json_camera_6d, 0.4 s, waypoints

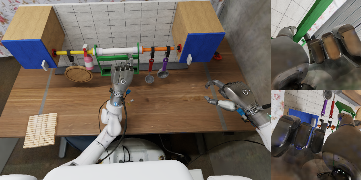R 302 8 716, -57 -7 82, -2 100 7, 34, tips -47 -143 241, -43 -185 240, -19 -147 138, 2 -149 134, 22 -156 126. L -34 -153 789, -10 -86 50, 0 -50 -87, 17, tips -69 155 223, -69 182 225, -35 155 128, -17 158 123, 1 165 116. Camera 903, 0 -52 -85
{"right": {"position": [0.302, 0.008, 0.716], "rotation": [0.820, -0.022, 0.572, -0.024, 0.997, 0.072], "gripper": 0.034, "thumb": [-0.047, -0.143, 0.241], "index": [-0.043, -0.185, 0.240], "middle": [-0.019, -0.147, 0.138], "ring": [0.002, -0.149, 0.134], "little": [0.022, -0.156, 0.126]}, "left": {"position": [-0.034, -0.153, 0.789], "rotation": [-0.995, 0.086, -0.045, -0.004, -0.501, -0.865], "gripper": 0.017, "thumb": [-0.069, 0.155, 0.223], "index": [-0.069, 0.182, 0.225], "middle": [-0.035, 0.155, 0.128], "ring": [-0.017, 0.158, 0.123], "little": [0.001, 0.165, 0.116]}}

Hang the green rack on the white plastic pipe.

{"right": {"position": [0.302, 0.008, 0.716], "rotation": [0.821, -0.020, 0.571, -0.025, 0.997, 0.072], "gripper": 0.037, "thumb": [-0.047, -0.143, 0.241], "index": [-0.043, -0.185, 0.240], "middle": [-0.019, -0.147, 0.138], "ring": [0.002, -0.150, 0.134], "little": [0.022, -0.156, 0.126]}, "left": {"position": [-0.032, -0.146, 0.800], "rotation": [-0.996, 0.076, -0.050, 0.006, -0.499, -0.866], "gripper": 0.000, "thumb": [-0.069, 0.155, 0.223], "index": [-0.069, 0.182, 0.225], "middle": [-0.035, 0.155, 0.128], "ring": [-0.017, 0.158, 0.123], "little": [0.001, 0.165, 0.116]}}
